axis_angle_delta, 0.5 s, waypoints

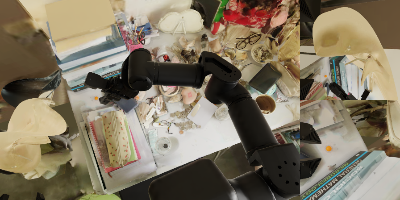R 513 110 66, 29 40 -87, 81 -58 1, 31. L 260 452 217, 89 -36 -28, -36 -93 4, 108. Camera 168 38 991, 25 -11 -96, -41 -91 0

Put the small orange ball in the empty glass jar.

right position: 0.6 1.3 -1.0; rotation: 0.78 0.61 -0.12 0.2; gripper: 3.2
